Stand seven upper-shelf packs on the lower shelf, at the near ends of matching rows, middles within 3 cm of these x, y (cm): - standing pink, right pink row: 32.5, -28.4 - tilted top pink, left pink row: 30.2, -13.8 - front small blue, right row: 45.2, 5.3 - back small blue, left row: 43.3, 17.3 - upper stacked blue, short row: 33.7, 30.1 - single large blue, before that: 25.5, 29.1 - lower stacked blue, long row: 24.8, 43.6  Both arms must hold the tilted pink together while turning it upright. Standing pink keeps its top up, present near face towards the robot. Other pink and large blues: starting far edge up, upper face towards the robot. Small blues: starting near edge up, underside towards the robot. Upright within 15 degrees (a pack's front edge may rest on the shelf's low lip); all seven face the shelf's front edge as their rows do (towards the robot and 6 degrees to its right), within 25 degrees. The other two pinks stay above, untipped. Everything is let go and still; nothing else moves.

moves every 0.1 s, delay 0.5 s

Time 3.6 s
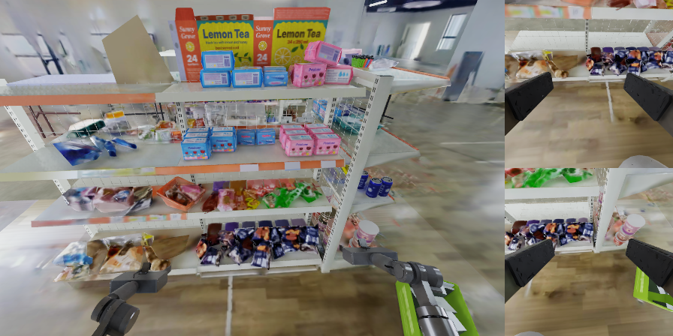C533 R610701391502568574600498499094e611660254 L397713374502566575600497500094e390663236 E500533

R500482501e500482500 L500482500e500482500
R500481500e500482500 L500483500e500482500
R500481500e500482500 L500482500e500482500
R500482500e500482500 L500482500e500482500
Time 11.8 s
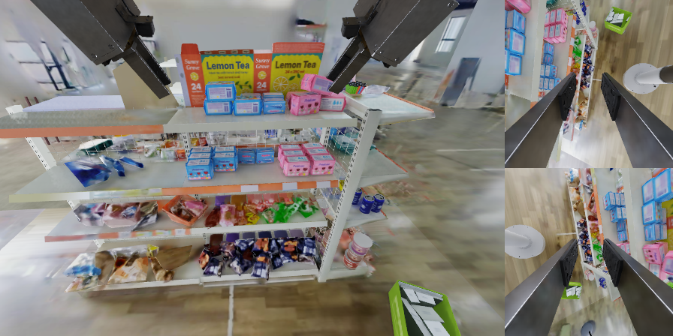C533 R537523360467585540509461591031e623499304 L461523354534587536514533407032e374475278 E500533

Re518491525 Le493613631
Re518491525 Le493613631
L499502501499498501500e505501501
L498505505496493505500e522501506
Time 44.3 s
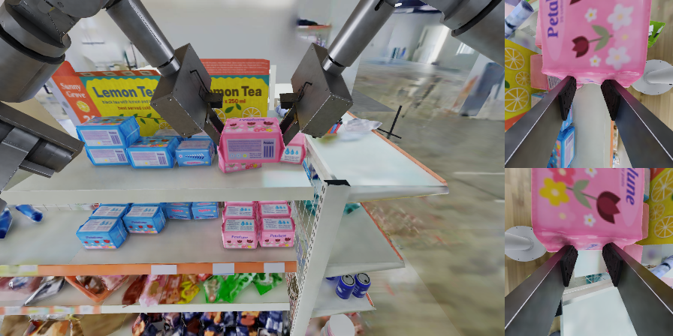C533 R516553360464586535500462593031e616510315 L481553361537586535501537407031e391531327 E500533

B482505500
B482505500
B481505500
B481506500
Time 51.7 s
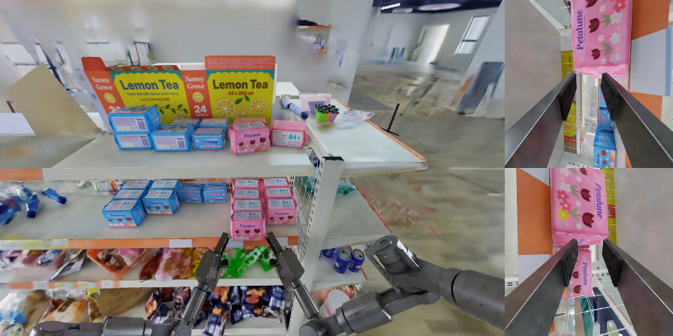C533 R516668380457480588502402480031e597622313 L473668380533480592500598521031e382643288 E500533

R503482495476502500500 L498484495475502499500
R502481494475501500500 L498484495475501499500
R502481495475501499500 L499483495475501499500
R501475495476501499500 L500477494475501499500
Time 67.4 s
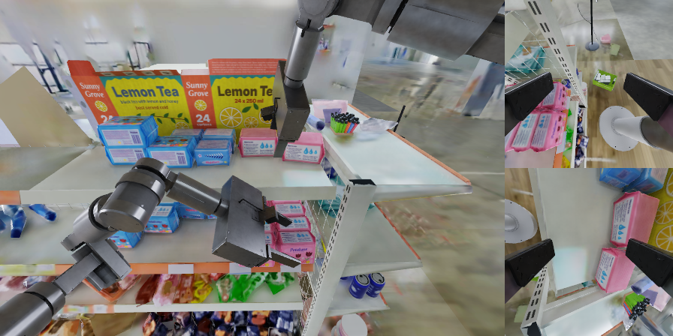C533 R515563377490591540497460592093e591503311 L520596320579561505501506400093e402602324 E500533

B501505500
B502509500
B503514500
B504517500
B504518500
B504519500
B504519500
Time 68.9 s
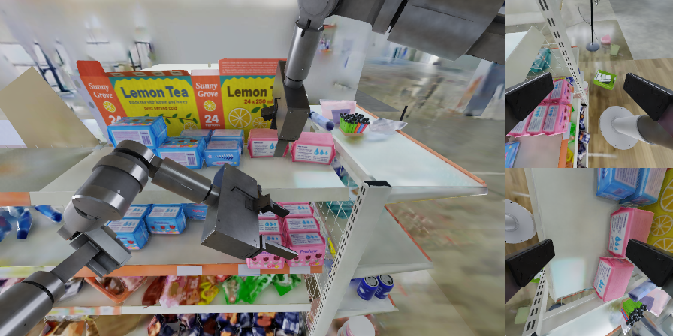C533 R515563377490591540497460592093e592503311 L519590319579561505501508400093e401596327 E500533

B505519500
B505518500
B504518500
B504518500
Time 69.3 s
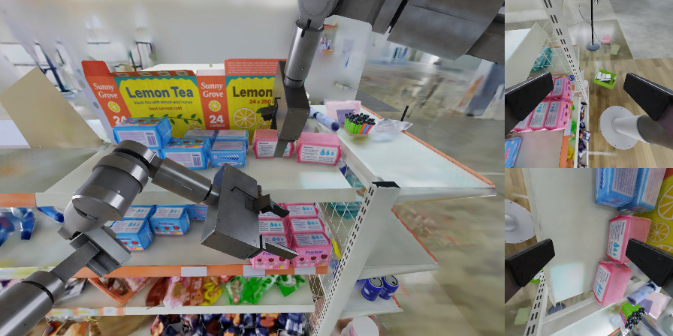C533 R515563377490591540497460592093e592503311 L519590319579561505501508400093e401596327 E500533

B504518500
B504519500
B505519500
B505519500
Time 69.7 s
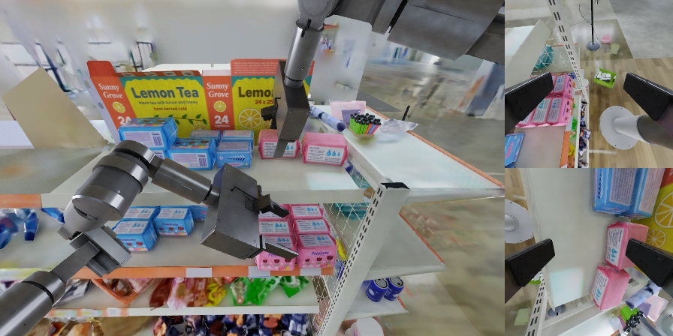C533 R515563377490591540497460592093e592503311 L519590319579561505501508400093e401596327 E500533

B505519500
B504518500
B504518500
B504518500
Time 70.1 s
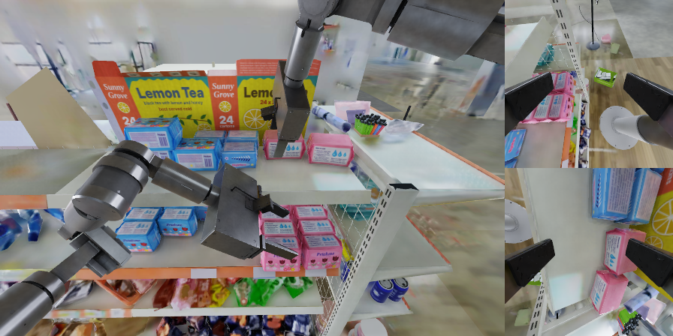C533 R515563377490591540497460592093e592503311 L519590319579561505501508400093e401596327 E500533

B504518500
B505519500
B505519500
B505519500
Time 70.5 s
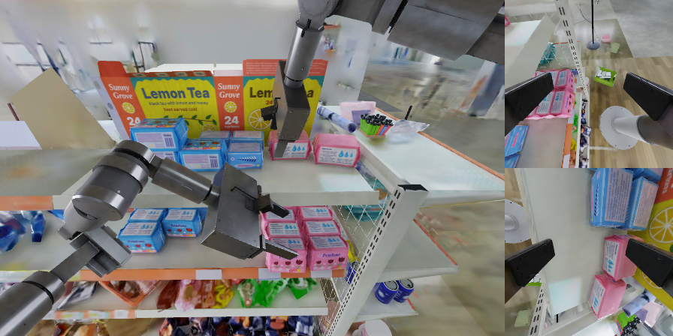C533 R515563377490591540497460592093e592503311 L519590319579561505501508400093e401596327 E500533

B504519500
B504518500
B504518500
B504518500
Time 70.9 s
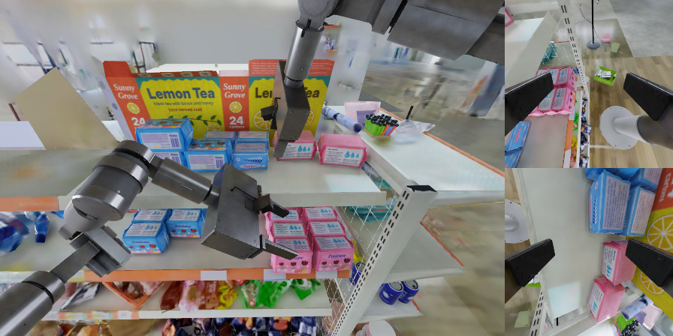C533 R515563377490591540497460592093e592503311 L519590319579561505501508400093e401596327 E500533

B504518500
B505519500
B505519500
B505519500
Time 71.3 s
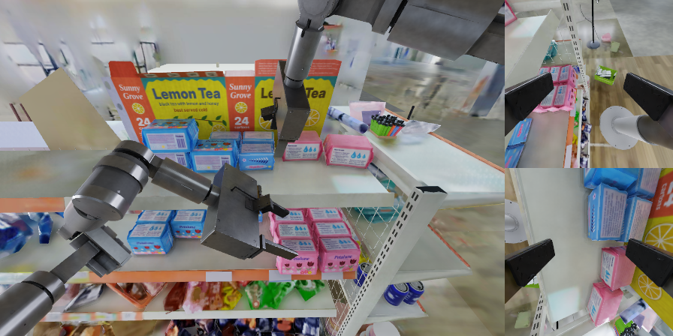C533 R515563377490591540497460592093e592503311 L519590319579561505501508400093e401596327 E500533

B504519500
B504518500
B504518500
B503513500
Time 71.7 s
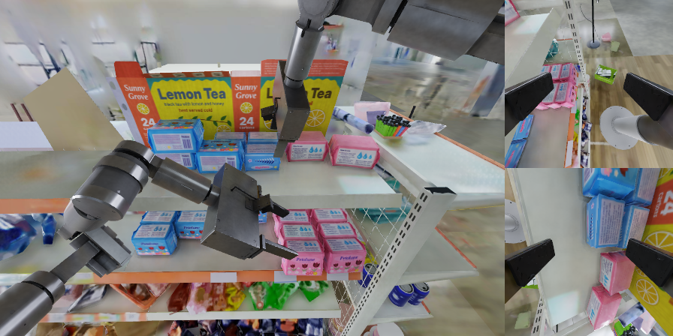C533 R515563377490591540497460592093e592503311 L519590319579561505501508400093e401596327 E500533

B503509500
hold
hold
hold
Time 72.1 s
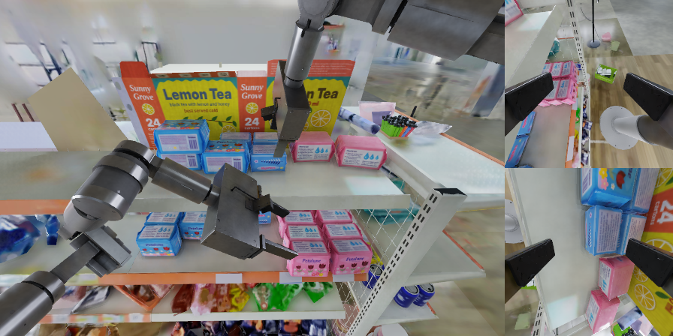C533 R515563377490591540497460592093e592503311 L519590319579561505501508400093e401596327 E500533

hold
hold
R498518509
R497535519
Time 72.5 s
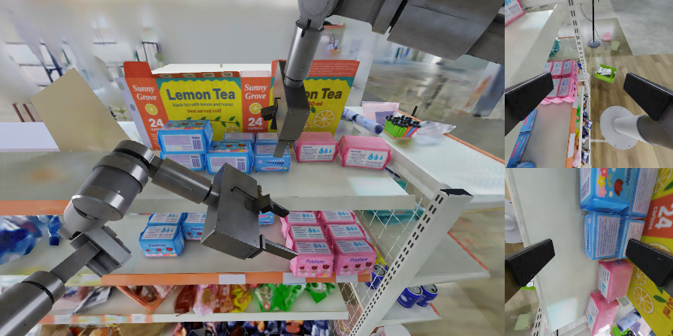C533 R515563377490591540497460592093e592503312 L519590319579561505501508400093e401596327 E500533

R498544523
R497543522
R498525512
R499508503
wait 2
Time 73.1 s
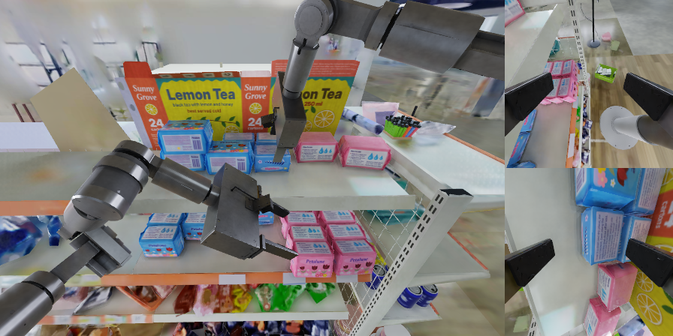C533 R516572382491591540498460591093e591507314 L519590319579561505501508400093e401596327 E500533

hold
R500501500
R500503500500498500500
R501504501
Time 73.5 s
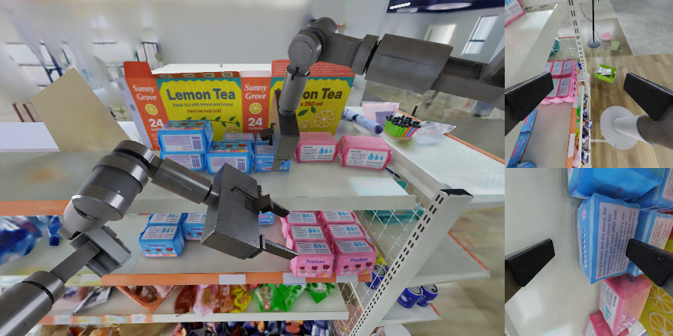C533 R515581387491591539498460592093e590513318 L519590319579561505501508400093e401596327 E500533

R501504500500498500500
R500503500
R500503500
R500504500
R500504501500499500500
R500504501
R501503500
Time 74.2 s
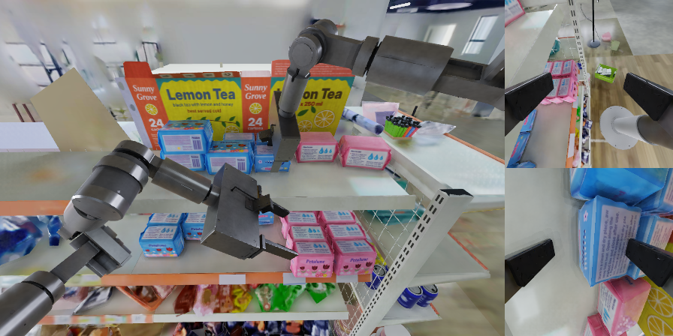C533 R515582386490591540495460591093e591513318 L519590319579561505501508400093e401596327 E500533

R501503500
R500504500
R500504500
R500504500
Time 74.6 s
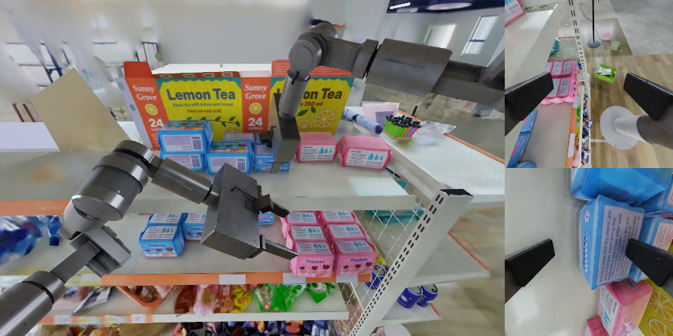C533 R514583387489591539494460591093e591514319 L519590319579561505501508400093e401596327 E500533

R500503500
R500503500
R500504500
R500504500
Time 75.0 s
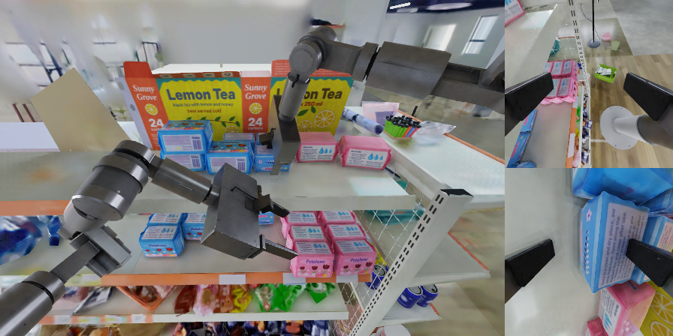C533 R514585387489591539494460591094e592514319 L519590319579561505501508400093e401596327 E500533

R500500500
R500500500
hold
hold
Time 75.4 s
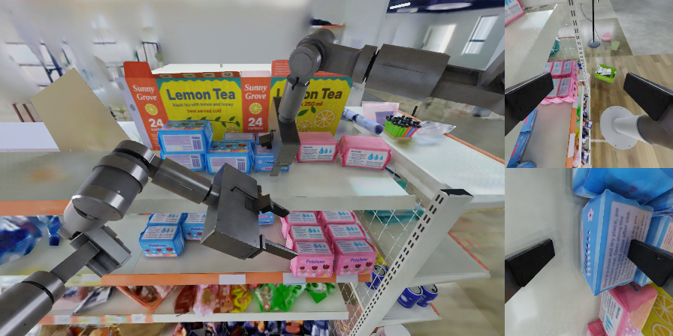C533 R514586387489591540494460591094e592515319 L519590319579561505501508400093e401596327 E500533

R502502494
R503503488
R505502478
R507501471
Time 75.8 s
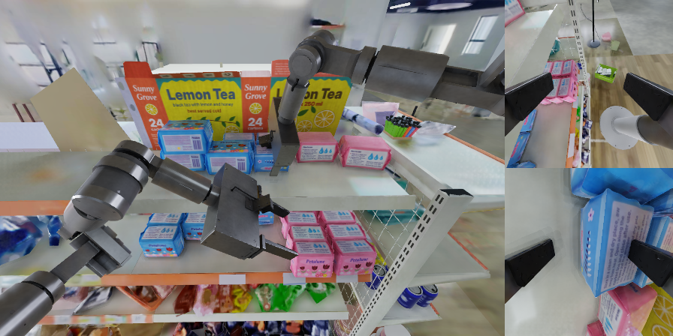C533 R514586387489591540494459591094e593515319 L519590319579561505501508400093e401596327 E500533

R509500468
R509500467
R506487478
R504475487
R504475497497499504500
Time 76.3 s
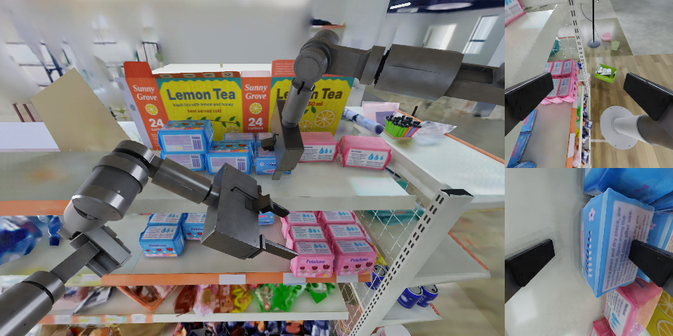C533 R516586381488591541494458591094e596513318 L519590319579561505501508400093e401596327 E500533

R506478503494498509500
R510489508491498515500
R513498510488496518500
R515502512486496519500
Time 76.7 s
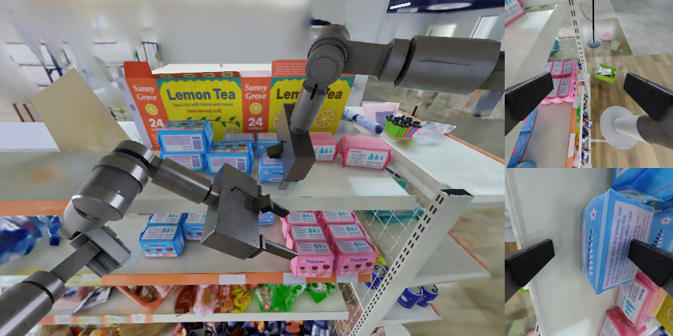C533 R519584370489591540494460591094e603508316 L519590319579561505501508400093e401596327 E500533

R514502511486497519500
R514502511486497519500
R514502511486497520500
R514502511486497520500
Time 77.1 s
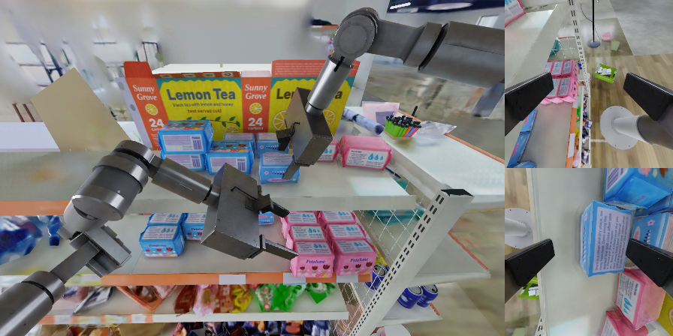C533 R522577370474592529495469595094e613512316 L519590319579561505501508400093e401596327 E500533

R514502510486496519500
R508502505492498511500
R502502501498500503500
hold
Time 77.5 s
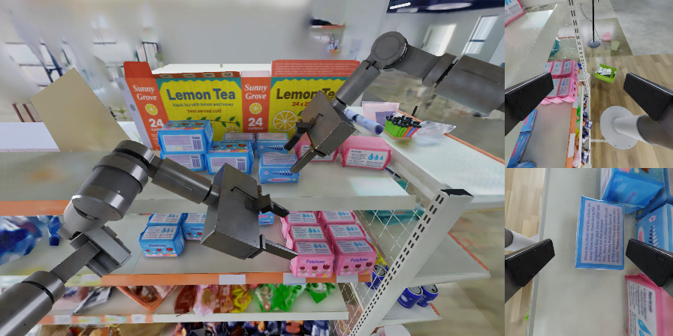C533 R527577375447584509496486599094e627528321 L519590319579561505501508400093e401596327 E500533

hold
hold
R490510503499502500500 L500499501501500500500
R480520505499504500500 L500499502502500500500
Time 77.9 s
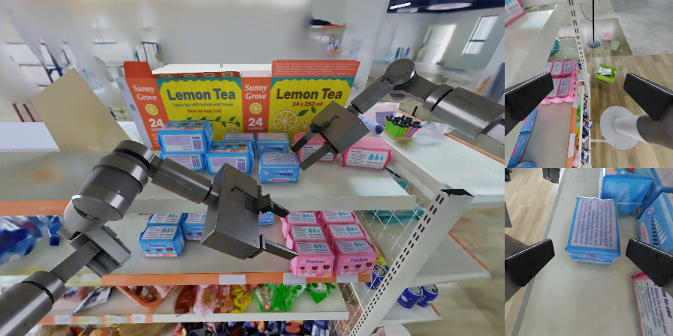C533 R532578379431572495494500600094e632541323 L519590319579561505501508400093e401596327 E500533

R477523502 L499495507507501499500
R479523500 L499492513511501499500
R488513499500500499472 L499487519517502498500
R497503499500500500472 L498483525522503497500
R503484499499500500488 L497481528524502497500
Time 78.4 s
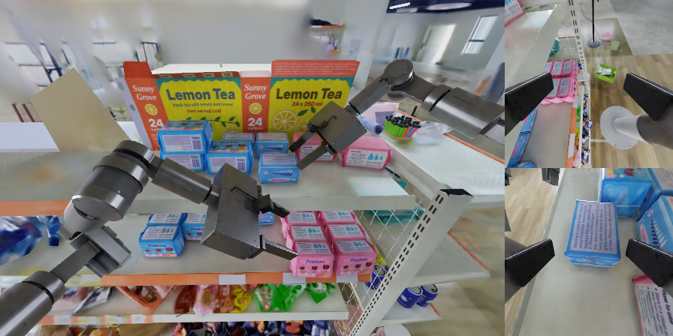C533 R529580379430572496495501600094e631542324 L519590320579561505501508400093e401595327 E500533

R506468497499500500493 L497480528524502497500
R512458494498501500493 L497480528525503497500
R518456491496501500494 L497480528525502497500e492510496
R523454489495501500504 L497480528525502497500e492513495
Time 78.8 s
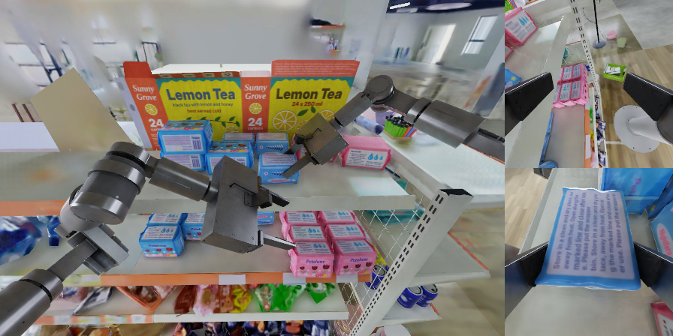C533 R522587379431572497496501600076e628545325 L518586325581557515498527404093e399594327 E500533

R526453488495502500500 L497481528524503497500
R516472493 L496481528524502497500
R504491499 L496481528524502497500
L497480528525503497500
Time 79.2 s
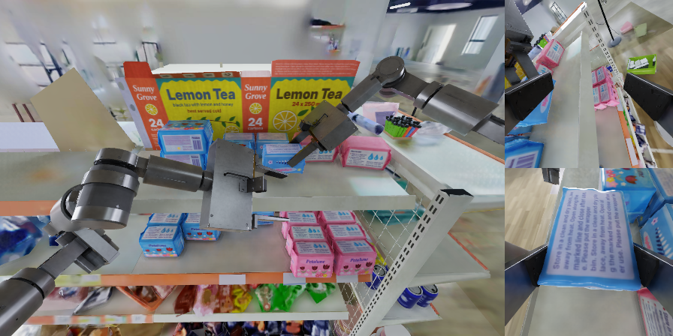C533 R526575378431572495497504600073e628538324 L517577338584545531497561421093e394594327 E500533

L497480529525502497500e487515492
L496481528524502497500e488514492
L497482527524503497500
L497490516514501499500
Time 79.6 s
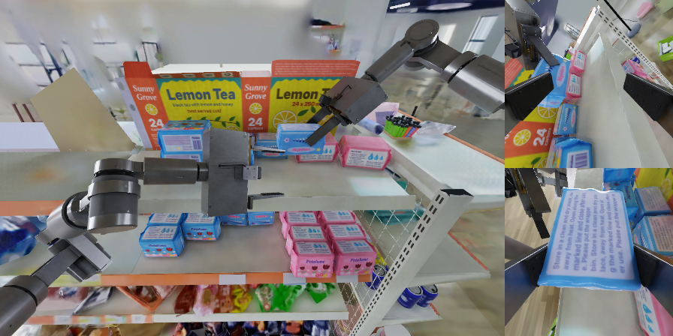C533 R534559374430571493499509600073e630531321 L516569349587527541497586449093e388599325 E500533

L498498504
hold
hold
hold
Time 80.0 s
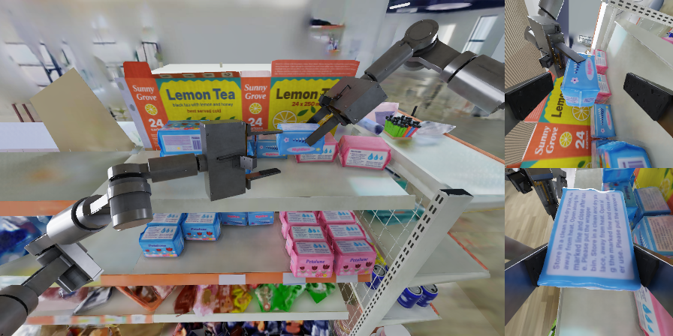C533 R534559374430571493499509600073e630531321 L515560360590507544500599484093e383603322 E500533

hold
L516500509499501499500
L531501517
L533502516
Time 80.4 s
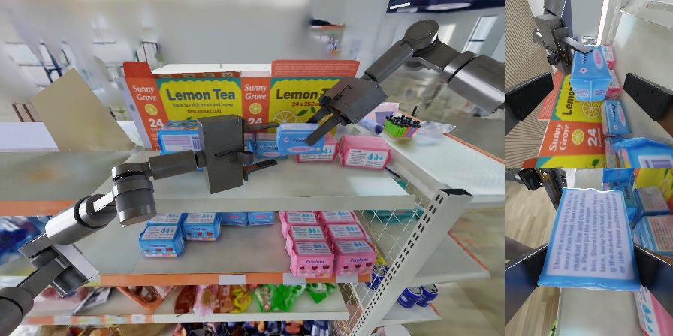C533 R534559374430571493499509600073e630531321 L514559364589503544500600492093e381604321 E500533

L529500512
L516500506500500500460
L505499501500500500460
L500500500500500500475
L500500500500500500491
L500500500500500500494
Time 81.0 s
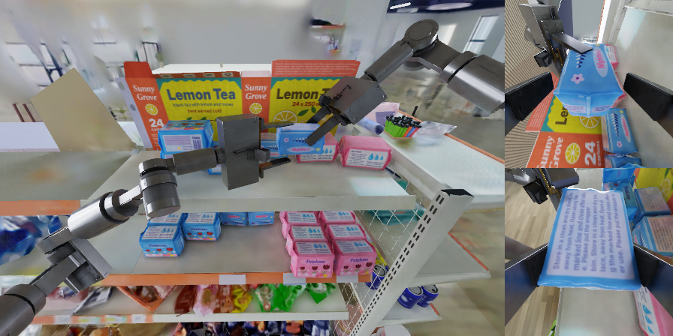C533 R534559374430571493499509600073e630531321 L525560370590503544501599490093e389603323 E500533

L500500500500500500495
L500500500500500500495
L500500500500500500495
L500500500500500500505
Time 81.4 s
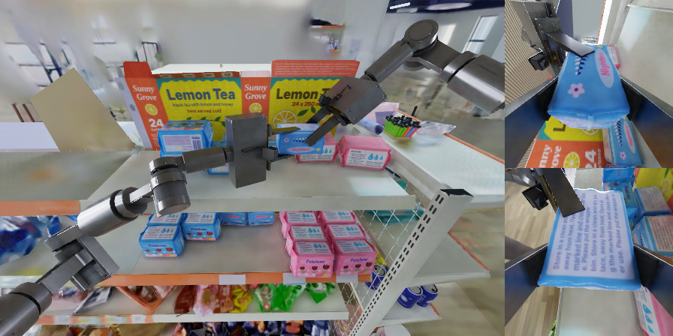C533 R534559374430571493499509600073e630531321 L528560370590503543501599490057e392602324 E500533

hold
hold
hold
R500500500500500500522
R501500500500500500522
R500500500500500500508
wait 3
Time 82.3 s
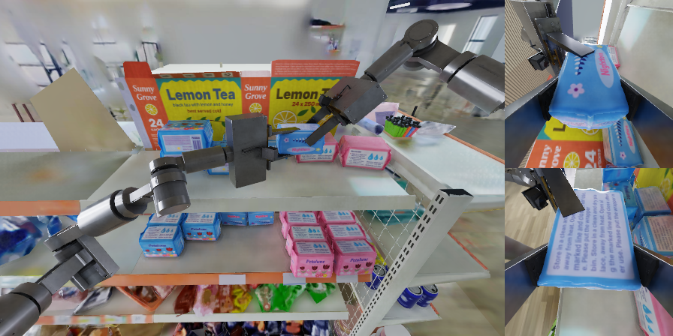C533 R534559374430571493499509600079e630531321 L528560370590503543501599490056e392602324 E500533

R519481501
R537462503
R532465503
R521477502
R510489501 L500501487490499502500
R502497500 L500503474479497504500
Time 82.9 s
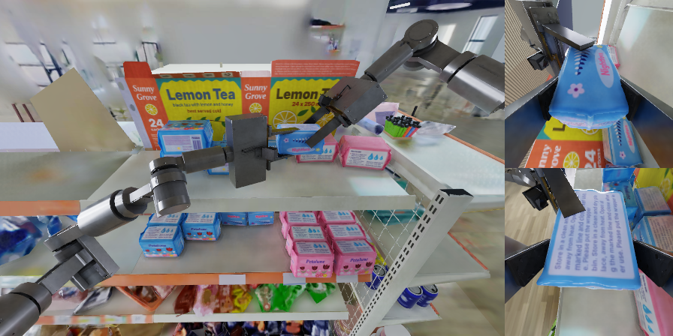C533 R535559374431572493499509600094e630530321 L528560370590503543501599490056e392602324 E500533

R499500501 L501501468477497504500
R498501502501500499500 L501501468477498504500
R492505508504501495500 L501500468477498503500
R487509514507502491500 L501501468477497504500
